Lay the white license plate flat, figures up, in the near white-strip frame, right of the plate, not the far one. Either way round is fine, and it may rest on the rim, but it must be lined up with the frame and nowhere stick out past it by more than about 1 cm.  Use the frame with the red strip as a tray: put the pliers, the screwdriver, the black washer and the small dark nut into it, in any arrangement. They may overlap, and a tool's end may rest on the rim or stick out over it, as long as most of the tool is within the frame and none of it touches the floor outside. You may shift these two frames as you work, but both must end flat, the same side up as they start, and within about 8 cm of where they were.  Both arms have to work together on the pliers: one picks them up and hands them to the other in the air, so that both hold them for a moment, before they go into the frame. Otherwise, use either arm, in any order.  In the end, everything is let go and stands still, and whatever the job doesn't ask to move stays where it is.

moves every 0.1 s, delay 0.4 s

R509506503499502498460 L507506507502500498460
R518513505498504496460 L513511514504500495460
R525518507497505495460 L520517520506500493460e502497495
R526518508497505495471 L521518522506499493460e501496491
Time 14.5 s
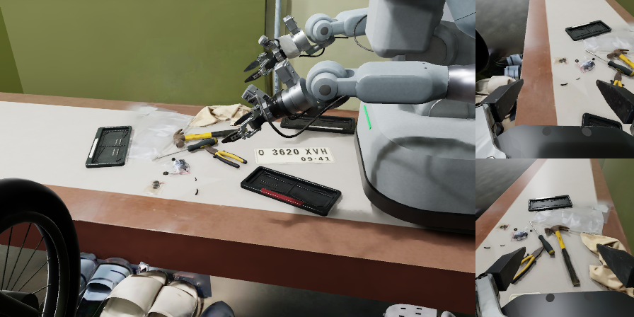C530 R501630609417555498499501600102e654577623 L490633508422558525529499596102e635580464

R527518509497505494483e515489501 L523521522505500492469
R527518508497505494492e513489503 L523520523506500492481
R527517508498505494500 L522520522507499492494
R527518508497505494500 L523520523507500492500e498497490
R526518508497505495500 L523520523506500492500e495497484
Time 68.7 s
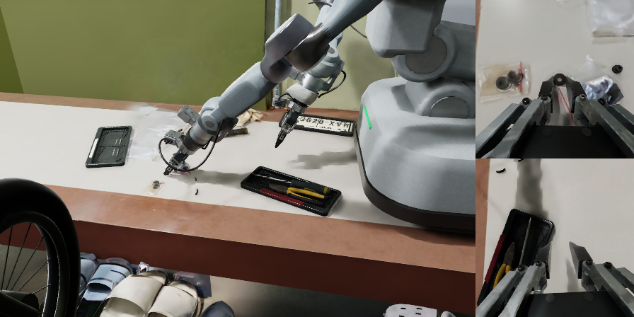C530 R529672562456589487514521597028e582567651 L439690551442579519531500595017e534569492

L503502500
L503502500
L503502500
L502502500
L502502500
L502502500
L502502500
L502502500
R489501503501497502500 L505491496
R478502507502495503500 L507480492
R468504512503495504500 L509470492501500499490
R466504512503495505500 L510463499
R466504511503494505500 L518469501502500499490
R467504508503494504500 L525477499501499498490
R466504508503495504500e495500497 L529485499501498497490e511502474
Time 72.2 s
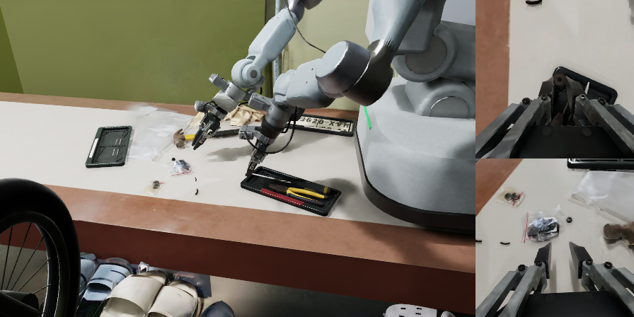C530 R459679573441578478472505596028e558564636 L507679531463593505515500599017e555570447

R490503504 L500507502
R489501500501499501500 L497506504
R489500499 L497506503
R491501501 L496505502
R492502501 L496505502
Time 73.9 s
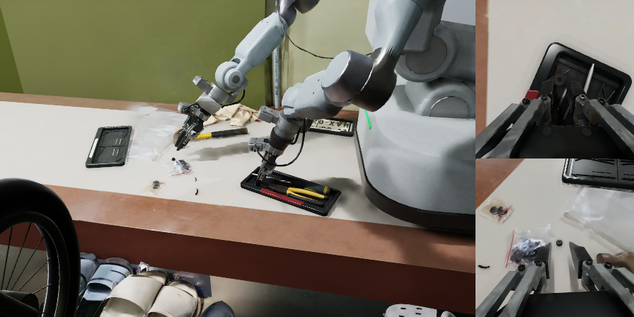C530 R445681575439576478468502595028e552565625 L513689532464593504514501599017e559575451

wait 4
R496510498 L500500500500499499517
R492520497 L500500500500499499517
R494525499 L501487499500500500514
R496525506 L504476499
R498517509 L503468497
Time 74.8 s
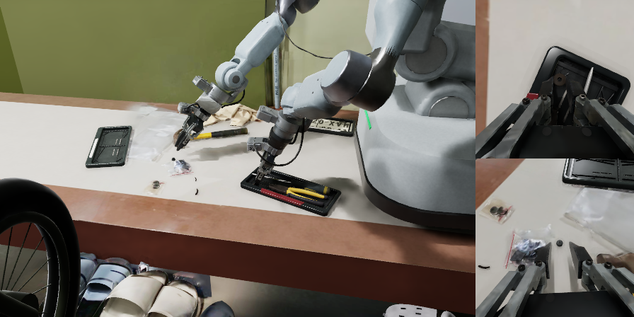C530 R444681574439576478467502594028e552565624 L512689533463593505513500599018e558575451

R501510507 L503465495502501500500
R501506506 L499469485504501501500
R502505500 L498474479506502501500e513479465
R502504499 L497479472506502501500e516476463
R502503500 L498482471506502501500
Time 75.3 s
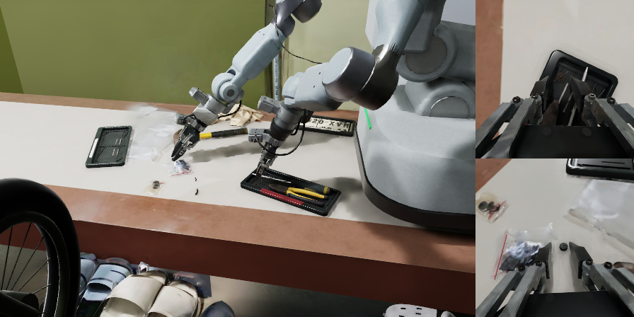C530 R442690573439576477467502594028e550569609 L513679531463593504513501599032e559572446

R502502501500500500472 L497483470506502501500
R502502500500499500472 L496484470506502502500
R502502500500499500483 L498490482503501501500
R502502501500500499489 L500492485503500500500
R502502500500500499489 L500490486504501500500
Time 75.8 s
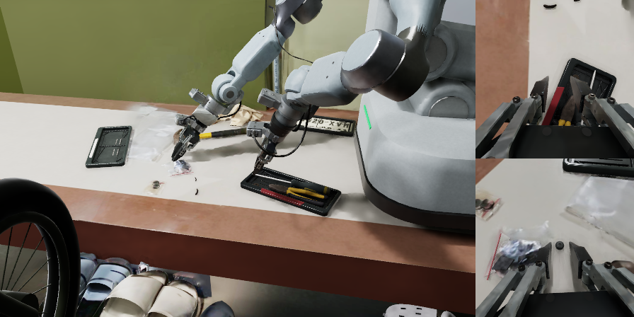C530 R441691574439576478468501595023e550569607 L510668519461591515517491598032e564560430

R502501500500500500489 L498491478503501501500
R502501500 L500494489
L501496490
L500495492502500500500
L500495490
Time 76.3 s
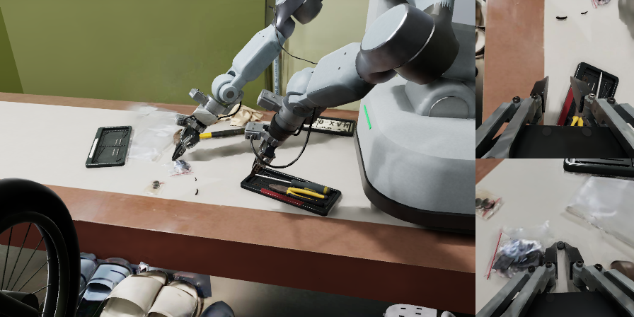C530 R441691573439576478467501594012e550569607 L508662509460589523520484597032e568549420

L500496491501500500500
L501496494
L501497493502500500500
L501497494
L501498493
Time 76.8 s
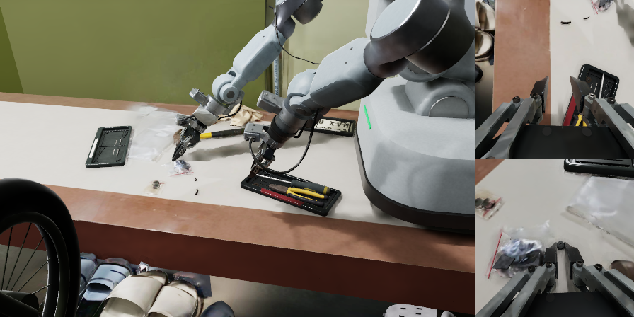C530 R442691573439576477467501594012e551569607 L507660504459588525521482596032e570543416

L501499497
hold
hold
hold
hold
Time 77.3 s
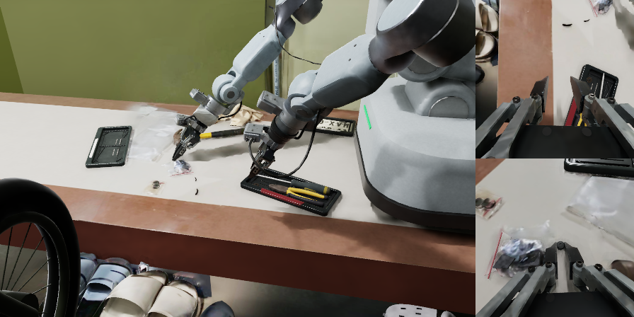C530 R442691573439576477467501594012e551569607 L507658501459587527521480596032e571540414

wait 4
R503489499
R506477498
R508467490498500500490
R509461477497500500490
R517469473497500499490
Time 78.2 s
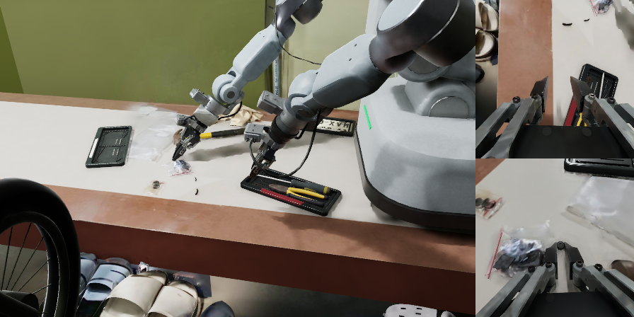C530 R442691574439576478467501594012e551569609 L507658501459587527521480596032e571540414

R522476474496500499490
R526485475496501498490
R528491477497502497490
R527493476497502497490e516509507
R526493478497502497490e517510506
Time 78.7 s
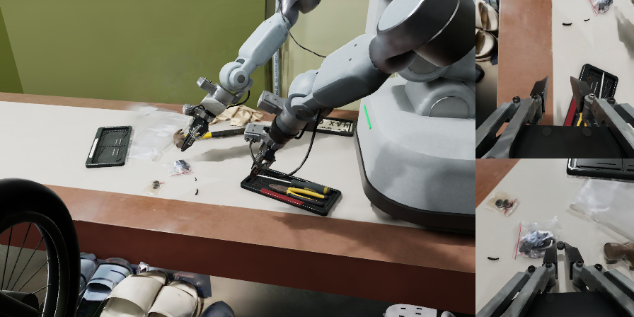C530 R451680571442578479469502595012e555565628 L507658501459587527521480596032e571540414

R527493480497502497490
R526493480497502498490
R526493480497502498490
R527494479497503497490
R526493480497503497490
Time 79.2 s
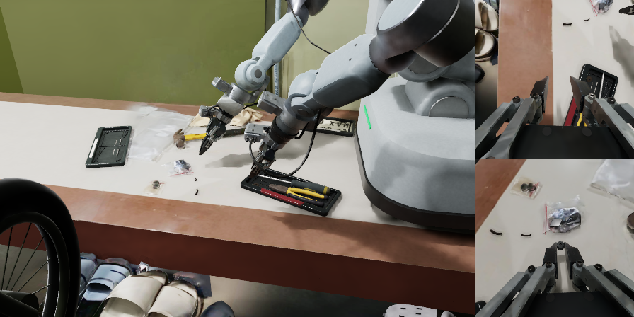C530 R468679562446582478473508596012e562569633 L507658501459587527521480596032e571540414

R527494480497502497490
R527494482497502497490e516510500
R526494481497502497490e517511499
R527494481497503497490
R526494481497503498490
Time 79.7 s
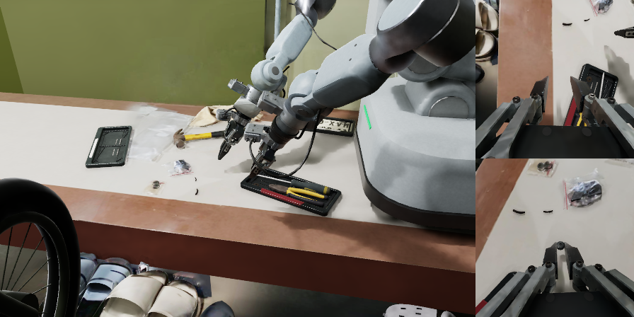C530 R484679553451584478478513597012e568572634 L507658501459587527521480596032e571540414

R526494480497503498490
R527495481498503497490
R526497480497502497490
R525498479497502497490
R513498488e510507495
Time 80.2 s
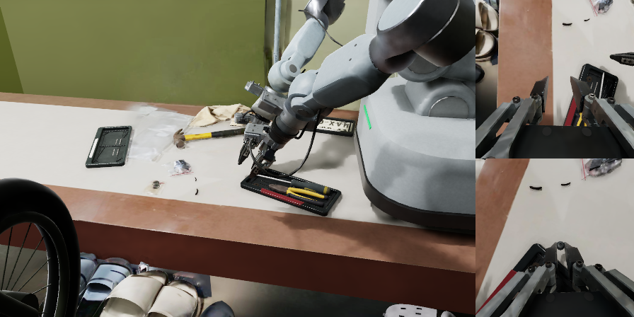C530 R500678545456587477483518597012e576577634 L507658501459587527521480596032e571540414

R508504489e509507493
R504509493498502500490
R507512493
R503508496
R499506496
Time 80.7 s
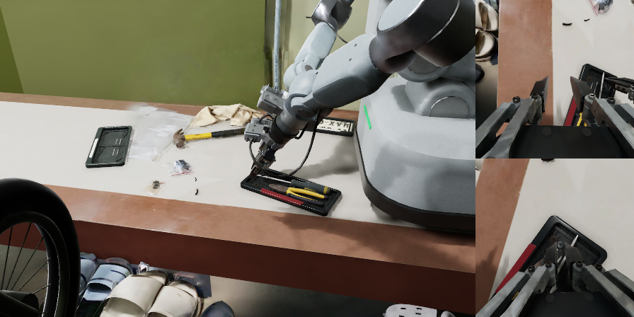C530 R513680538460588476487521597012e581581631 L507658501459587527521480596032e571540414

R496506497
R495506498
R496506498
R496505498
R496505498
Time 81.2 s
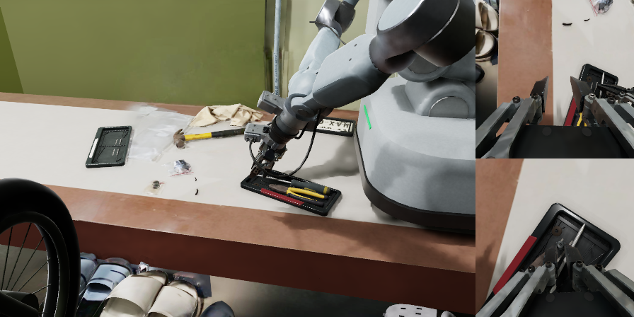C530 R517685535461588475489522597012e584583629 L507658501459587527521480596032e571540414

R495504498
R495501498
R495499499
R494498499
R494498499
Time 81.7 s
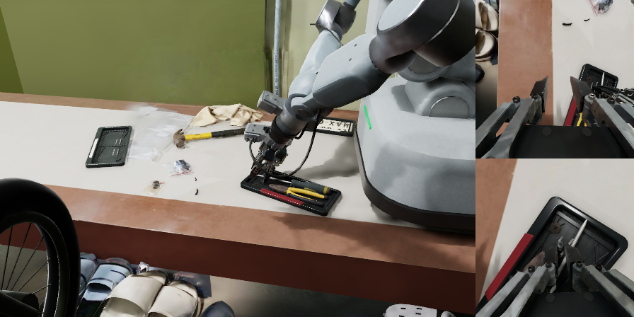C530 R518689535461589475489522597012e584584627 L507658501459587527521480596032e571540414

R494497499
R494497499
R495497499
R496498499
R498499499
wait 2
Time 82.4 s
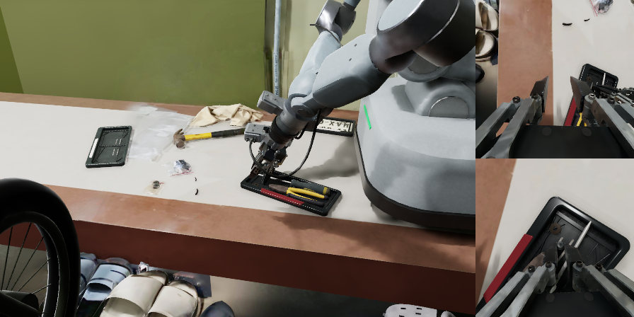C530 R518689535460588475489522597012e584584627 L507658501459587527521480596032e571540414

hold
R499500500500500500515
R499500500500500500515
R500500500500500500512
hold
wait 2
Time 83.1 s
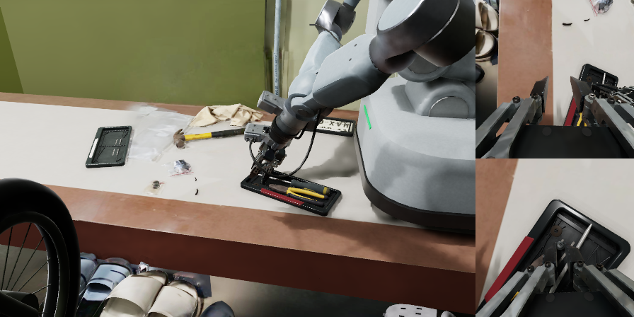C530 R517689535460588475489522597018e584584627 L507658501459587527521480596032e571540414

hold
R502488501
R503477502
R504468502
R504465502
R506464503
R507465504
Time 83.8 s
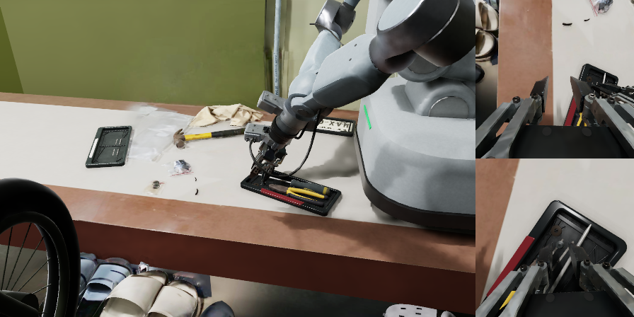C530 R517687535460588475489522597025e584583628 L507658501459587527521480596032e571540414

R509467506e512496514
R509468506e513497513
R507481503
R503493500
hold
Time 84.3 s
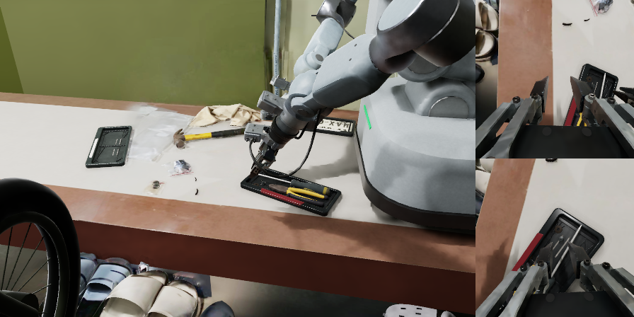C530 R520670538460588476489522597025e586580635 L507658501459587527521480596032e571540414

R501501502
hold
hold
hold
hold
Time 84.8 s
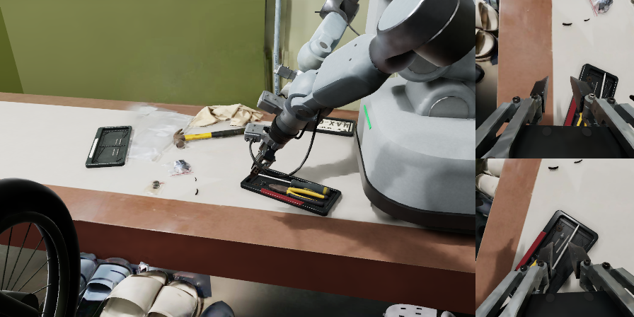C530 R522664539460588475489522597025e589579638 L507658501459587527521480596032e571540414

hold
hold
hold
hold
hold
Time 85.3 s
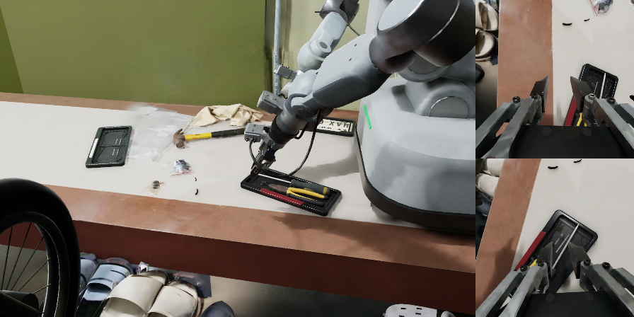C530 R522664539460588475489522597025e589579639 L507658501459587527521480596032e571540414

hold
hold
hold
hold
hold
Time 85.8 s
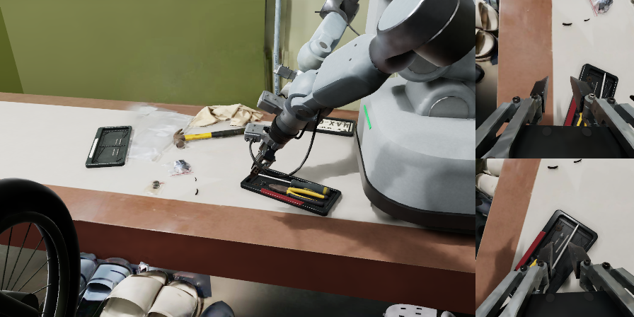C530 R522664539460588475489522597025e589579639 L507658501459587527521480596032e571540414

done
